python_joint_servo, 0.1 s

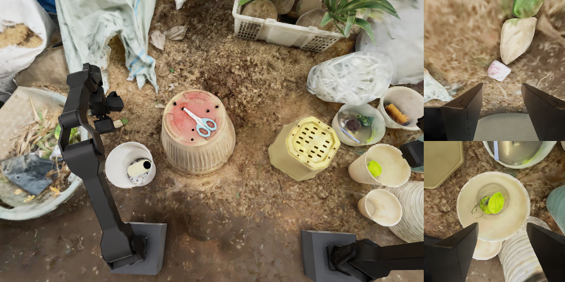R joints -31 106 98 -80 0 -49, 301 -490 249, 2 -2 -100, 32 -95 2, 53. L joints 20 154 130 -69 -19 82, 443 536 51, -16 29 -94, -89 -46 0, 42. Camera 118 83 824, 32 1 -95, 5 -100 0
right.servo_j([-0.539, 1.853, 1.715, -1.404, 0.005, -0.860])
right.gripper.move(0.053)
left.servo_j([0.354, 2.687, 2.265, -1.197, -0.339, 1.438])
left.gripper.move(0.042)

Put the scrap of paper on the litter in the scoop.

left.servo_j([0.337, 2.724, 2.226, -1.116, -0.414, 1.551])
